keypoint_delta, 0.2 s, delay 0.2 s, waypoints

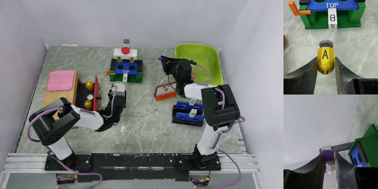R 145 766 679, -20 21 96, -1 98 -22, 16. L -84 859 507, 7 28 96, 100 2 -8, 30. Camera 946, 3 86 51, 100 -4 0

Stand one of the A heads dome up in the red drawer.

R500500500500508498500495501 L492444508466541487526543481
